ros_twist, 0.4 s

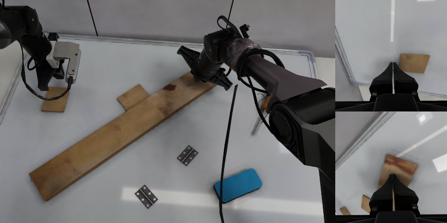R 503 -80 42, 32 14 -94, -49 -82 -28, 0. L 474 307 53, 11 -2 -99, -99 -5 -11, 0. Camera 10 -23 704, 49 3 -87, 6 -100 0

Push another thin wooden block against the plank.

right_twist: {linear: {x: 0.000, y: 0.000, z: 0.000}, angular: {x: 0.00, y: 0.00, z: 0.00}}
right_gripper: {position: 0.000}
left_twist: {linear: {x: -0.001, y: 0.024, z: -0.013}, angular: {x: 0.02, y: 0.00, z: -0.08}}
left_gripper: {position: 0.000}
